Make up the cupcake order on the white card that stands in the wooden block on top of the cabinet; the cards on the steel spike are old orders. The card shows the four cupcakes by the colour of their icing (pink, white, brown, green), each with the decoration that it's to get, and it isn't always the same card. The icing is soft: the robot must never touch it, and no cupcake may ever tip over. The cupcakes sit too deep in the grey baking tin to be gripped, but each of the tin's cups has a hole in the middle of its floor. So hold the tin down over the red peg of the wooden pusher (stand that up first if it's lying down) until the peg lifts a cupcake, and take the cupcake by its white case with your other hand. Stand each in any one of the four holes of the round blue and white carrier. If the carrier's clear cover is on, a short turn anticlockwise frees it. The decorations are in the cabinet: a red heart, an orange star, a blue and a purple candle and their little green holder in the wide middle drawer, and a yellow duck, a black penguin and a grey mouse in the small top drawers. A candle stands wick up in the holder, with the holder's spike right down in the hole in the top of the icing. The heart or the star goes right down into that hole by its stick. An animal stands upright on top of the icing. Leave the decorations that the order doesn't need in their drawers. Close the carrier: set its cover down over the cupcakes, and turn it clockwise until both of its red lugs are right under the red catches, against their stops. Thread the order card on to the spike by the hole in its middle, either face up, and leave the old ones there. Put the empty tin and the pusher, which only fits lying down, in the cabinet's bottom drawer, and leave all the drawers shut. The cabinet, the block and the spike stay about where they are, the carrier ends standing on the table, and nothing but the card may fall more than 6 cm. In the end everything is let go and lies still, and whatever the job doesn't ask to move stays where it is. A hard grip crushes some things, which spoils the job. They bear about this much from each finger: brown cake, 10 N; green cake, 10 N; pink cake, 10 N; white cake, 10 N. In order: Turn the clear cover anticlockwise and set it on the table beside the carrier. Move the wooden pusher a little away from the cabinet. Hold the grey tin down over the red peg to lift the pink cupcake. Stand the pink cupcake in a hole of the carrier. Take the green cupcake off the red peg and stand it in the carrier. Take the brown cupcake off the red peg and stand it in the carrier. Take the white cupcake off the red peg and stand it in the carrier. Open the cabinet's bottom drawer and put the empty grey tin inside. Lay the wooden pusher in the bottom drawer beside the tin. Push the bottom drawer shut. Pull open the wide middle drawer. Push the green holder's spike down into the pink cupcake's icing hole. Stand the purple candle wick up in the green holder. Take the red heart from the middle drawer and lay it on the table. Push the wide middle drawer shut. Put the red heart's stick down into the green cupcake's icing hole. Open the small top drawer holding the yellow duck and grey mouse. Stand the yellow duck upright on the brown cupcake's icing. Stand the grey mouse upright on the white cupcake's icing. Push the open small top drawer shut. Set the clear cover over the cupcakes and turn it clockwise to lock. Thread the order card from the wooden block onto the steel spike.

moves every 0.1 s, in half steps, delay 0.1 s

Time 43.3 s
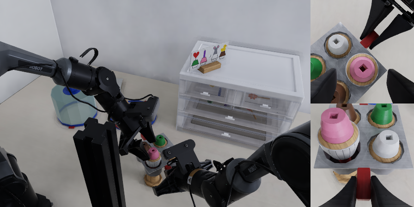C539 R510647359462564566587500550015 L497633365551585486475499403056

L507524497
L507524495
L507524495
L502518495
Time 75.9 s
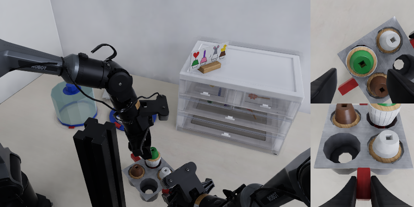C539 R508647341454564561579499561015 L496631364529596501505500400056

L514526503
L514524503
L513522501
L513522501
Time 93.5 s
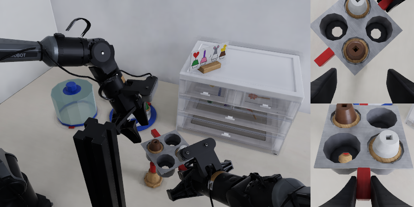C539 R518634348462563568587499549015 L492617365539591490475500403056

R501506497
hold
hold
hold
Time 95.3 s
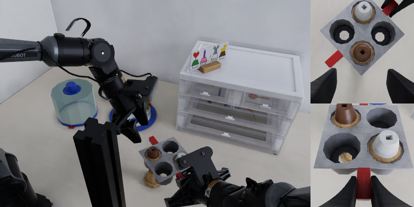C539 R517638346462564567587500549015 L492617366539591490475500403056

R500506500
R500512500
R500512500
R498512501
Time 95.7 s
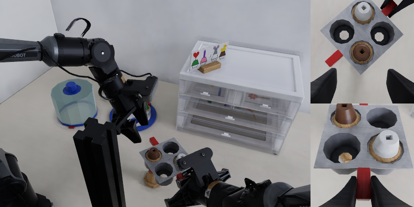C539 R517639346463564567587499549015 L492617366539591490475500403056

R498514501
R500512500500500500490
R501514497
R500518496
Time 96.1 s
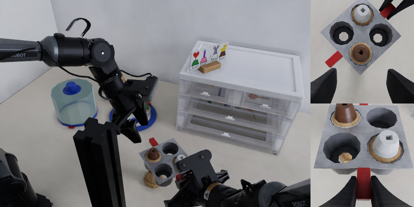C539 R517641347463563568587499549015 L492617366539591490475500403056

R500518496
R501518497
R501520497
R501518497
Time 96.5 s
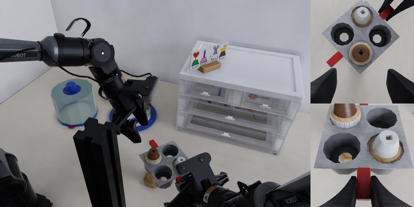C539 R517643347463563568587498549015 L492617366539591490475500403056

R500518496
R501518497
R501516497
R500514496
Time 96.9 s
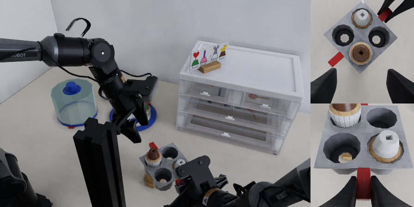C539 R517646347463563568587498549015 L492617366539591490475500403056

R500510496
R500506496
R500506496
R500506496
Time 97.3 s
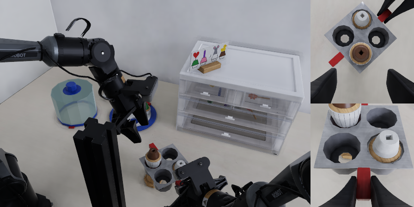C539 R517646347463563568587498549015 L492617366539591490475500403056

R500504496
R501504497
R501504497
R501502497
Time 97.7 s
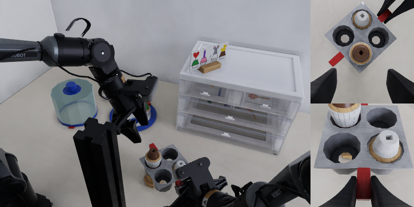C539 R517647346463563568587499549015 L492617366539591490475500403056

hold
hold
hold
hold
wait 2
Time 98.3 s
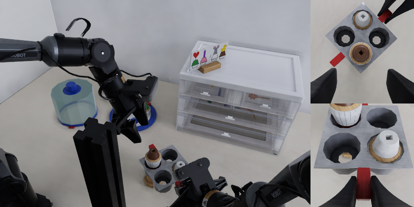C539 R517647346463563568587499549015 L492617366539591490475500403056

hold
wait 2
L510526498
L518554497
L524574496
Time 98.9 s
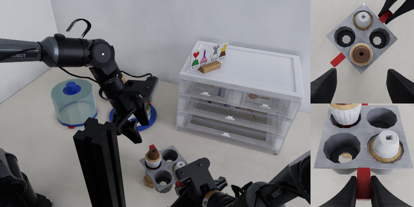C539 R517647346463564568587499549015 L493618365540591491475501403056

L524578495
L518556497
L516546498
L514542497
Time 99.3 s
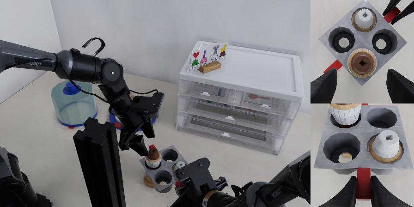C539 R517647346463564567587499549015 L496629365540591491475501403056

L514542497
L509534496
L507528497
L505526496
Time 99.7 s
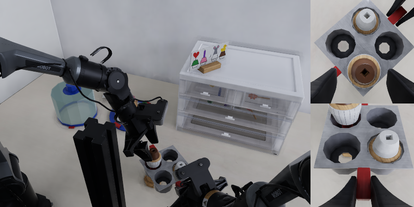C539 R517647346463564568587499549015 L499634365540591491475501403056

L505526496
L505526496
L503522497
L500520496
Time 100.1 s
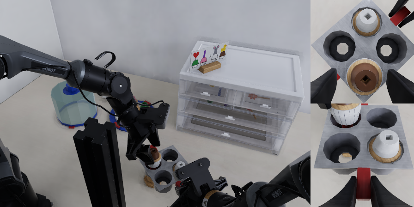C539 R517647346463564568587499549015 L500636364540591491475501403056

L500520496
L500518496
L499514498
L497510497
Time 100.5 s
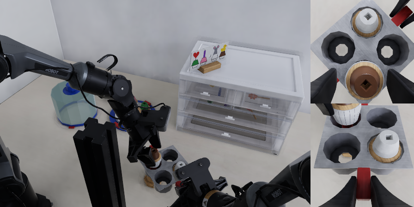C539 R517647346463564568587499549015 L501638364541591491475501403056

L497510497
L497510497
L497510497
L497508499
L497504499
hold
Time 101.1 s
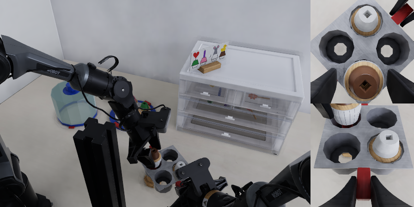C539 R517647346463564568587499549015 L500639364540591490475501403056

hold
L500500500500502500495
L500500500500500500495
L500500500500500500495
L500500500500500500495
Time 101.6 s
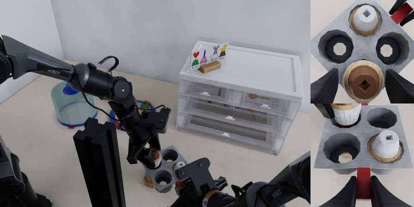C539 R517647346463564568587499549015 L500639364540591490474501403052

hold
hold
hold
hold
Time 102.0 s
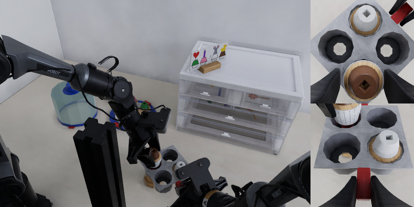C539 R517647346463564568587499549015 L500639364540591490474501403048

hold
L500500500500500500495
L500500500500500500495
L500500500500500500495
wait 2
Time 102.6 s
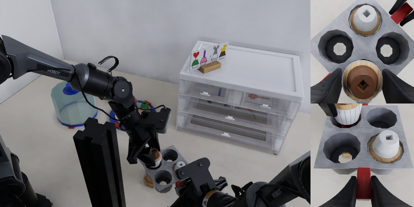C539 R517647346463564568587499549015 L500639364540591490474501403044

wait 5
L497482508
L496462517500498500500
L489460541500494500500
L486458566502490499500
L482474583502488499500
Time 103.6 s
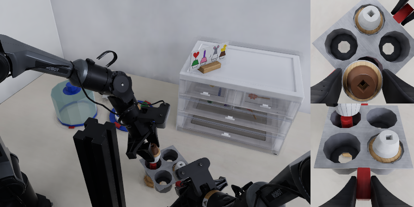C539 R517647346463564568587499549015 L499636367539591490476500403044

L481486590502490499500
L482496583502492499500
R498492501 L480500582502492499500
R499482503 L480502582500490500500
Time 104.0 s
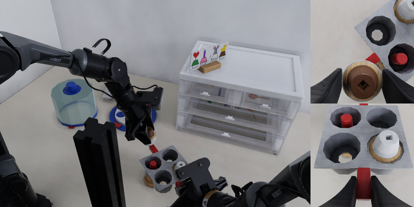C539 R517647346463564568587499549015 L496635381540591494483501401044

R497478503 L478502578499490498500
R496472506 L474504578499490498500
R497468508 L471506577499492498500
R498468505 L472506574501492497500
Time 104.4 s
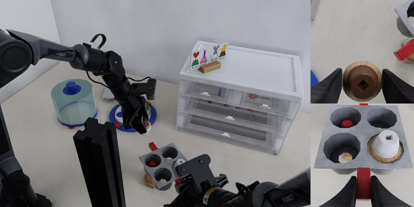C539 R517644346462564567587499549015 L492637394540591497490501401044

R498464505 L468508574501492497500
R498460505 L464510575500490500500
R498460505 L465510573500490500500
R494462502502498499490 L463510574499490498500
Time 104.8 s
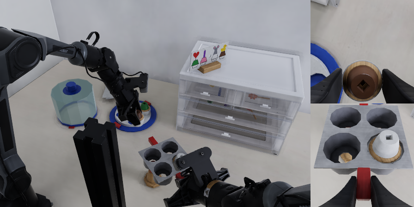C539 R517638346463564567587499549015 L486641406540591499496501400044

R490466502 L461510574501492497500
R487468501501496502490 L462510572501492497500
R472472496501494502490 L462510572502492499500
R460478493502492504490 L463510574500492500500
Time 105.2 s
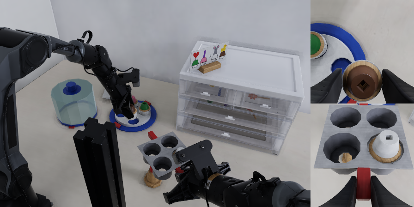C539 R516633346462563567587499550015 L480644418541591502502501400044

R458482491503490501490 L465508566499492498500
R446486490501490502490 L464512560500492500500
R438490486503488501490 L467514552
R441494488500490500490 L473514544500496500500
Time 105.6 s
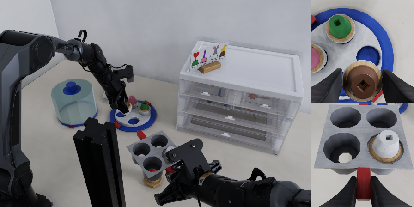C539 R509631344458563566584500554015 L474648429541591504508501400044

R451500492499494498490 L478512531
R457498496501494497490 L484510519
R464500497 L488506513
R469500498501496497490 L493504514
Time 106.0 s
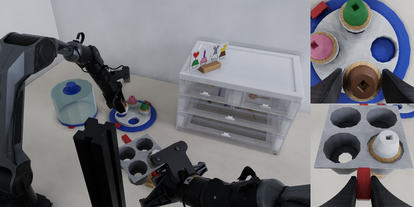C539 R501630342455563563581500558015 L471652433540592504509500400044

R473500498 L495500513
R476500499501496497490 L495500513
R476500499 L495502513
R476500499498496496490 L495502513
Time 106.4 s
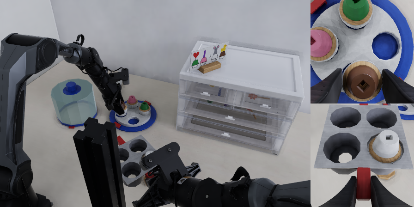C539 R498631341454563563581499559015 L470654433540592503509499400044

R483500501 L495502513
R487500501 L495500513
R490502497 L496496512
R490502497 L498494512
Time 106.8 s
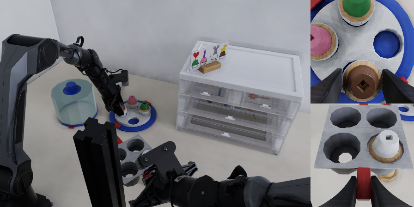C539 R497630341455564563581499559015 L470655433540592502508499400044

R488502498 L497492510
R488502498 L497492510
R491502499 L497492510
R495502498 L499492509
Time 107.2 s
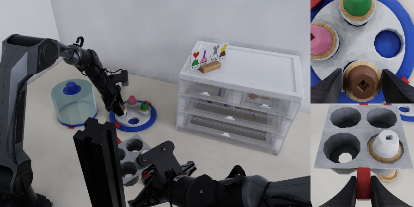C539 R496630341455564562580498560015 L469656434540592503508499400044

R497502497 L499492509
L500494506
L502496504
L500496500
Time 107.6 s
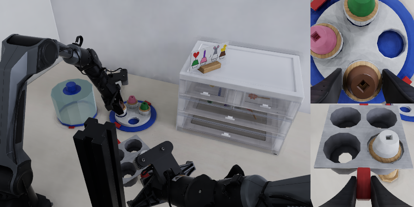C539 R496630341455564562580498560015 L469655435540591504509500400044

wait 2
L500502500
L501508502
L499512503
L499516503
L498518501
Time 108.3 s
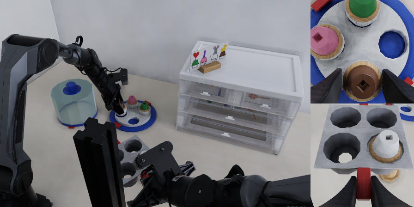C539 R496631341455564562580498560015 L469655435541591504509501400044

L499518498
L499514498
L498510496
L498510496
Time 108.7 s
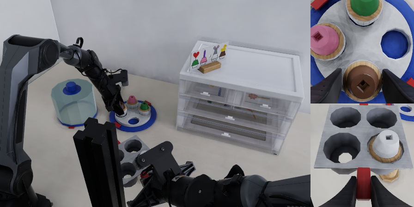C539 R496631341455564562580498560015 L470656435541591505509501400044

L498510496
L498510496
L498508496
L498506496
L498504496
L499504498
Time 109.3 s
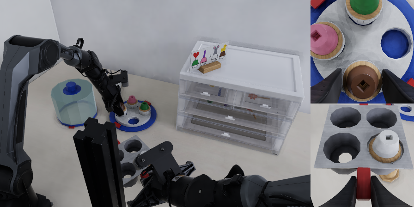C539 R496631341455564562580498560015 L469657435541591504509501400044

hold
hold
hold
hold
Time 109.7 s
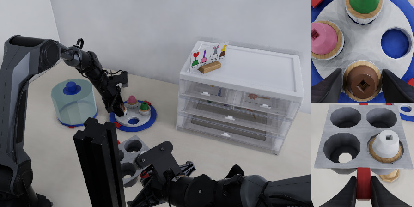C539 R496631341455564562580498560015 L469658435541591504509500400044

L499500498502498499513
L499500498500498500513
L500498500500500500508
L500494500
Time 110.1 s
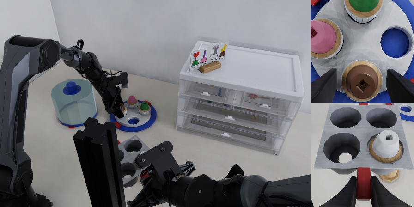C539 R496631341455564562580498560015 L469658435541591504509500400055

L501494502
L501496502
L501496502
L501496502
L501496502
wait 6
L495474498
L491446495
L501424487
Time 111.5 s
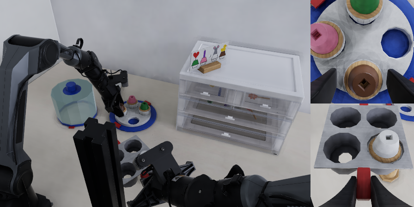C539 R496631341455564562580498560015 L469656435541591505509502400056

L511414480
L530416464496504500500
L548418448496508500500
L559428422496514500500
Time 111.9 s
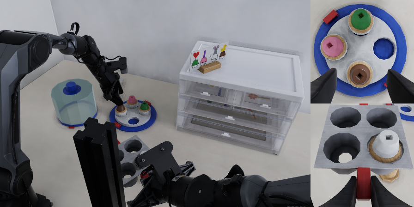C539 R496631341455564562580498560015 L471641433541591506508503400056

L558438405496516500500
L549452383494518500500
L540468367493520503500
L535474360493520503500
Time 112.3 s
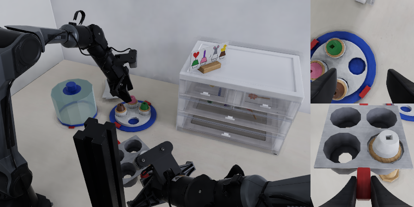C539 R496631341455564562580498560015 L480629419542591503499504400056

L534474361493522503500
L532476362493520503500
L529476360494520502500
L527480359494520502500
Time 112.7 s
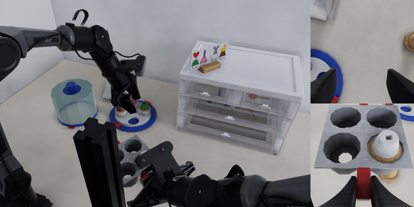C539 R496631341455564562580498560015 L487622398542591497486504401056

L525482360494520502500
L522486370493516505500
L518490380493514505500
L510496409495510504500
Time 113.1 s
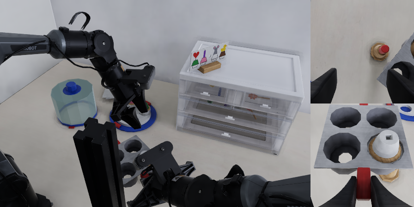C539 R496631341455564562580498560015 L492617376542591492474504403056

L505502433495506504500
L500506463495502504500
L496510480495500504500
L495512489
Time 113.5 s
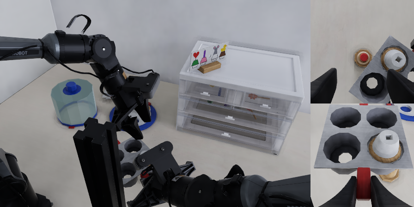C539 R496631341455564562580498560015 L493615367541591490470503405056

L494512490
L494512492
L494512492
L497508493
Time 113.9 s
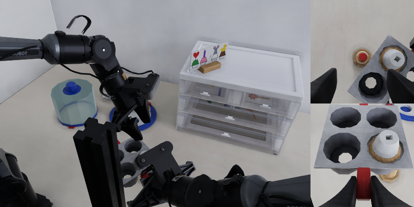C539 R496631341455564562580498560015 L493616366541591489470502404056

L498506494
L498504496
hold
hold
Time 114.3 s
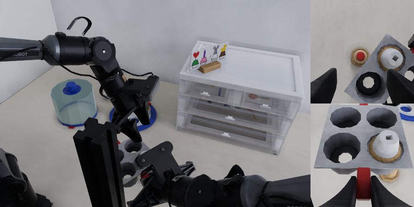C539 R496631341455564562580498560015 L493617365540591489471501404056

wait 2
R525502481
R548502463
R546502464
R545502473
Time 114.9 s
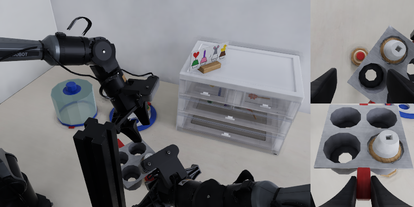C539 R499631338455564562580499560015 L493617365540591489471501404056

R544500480
R532498500
R519498520
R495498541503500501490
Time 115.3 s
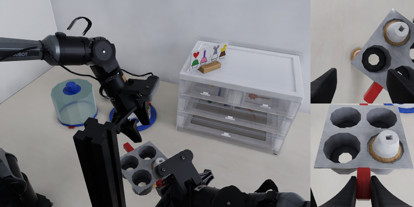C539 R505631336455564562580499560015 L493617365540591489471501404056

R476496553
R477496544
R478498541
R481500538
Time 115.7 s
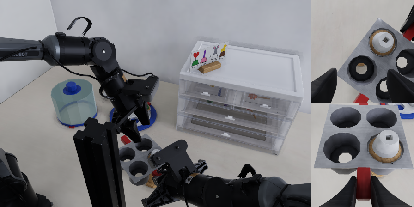C539 R502631343454564562580499561015 L493617365540591489471501404056

R483502537503500501490
R487500531
R492502527
R495502526505502502490
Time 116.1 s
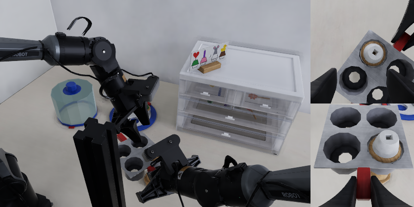C539 R499632347454565560579500561015 L493617365540591489471501404056

R495500526506502504490
R497498523506502504490
R499500520506502504490
R502502516506502504490
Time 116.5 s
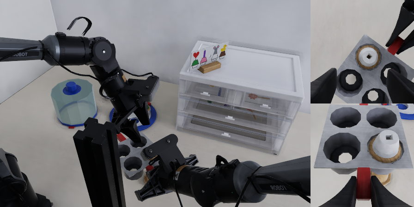C539 R499635349454565560579500561015 L493617365540591489471501404056

R502498514506502504490
R503498512505500502490
R504498509
R503498507
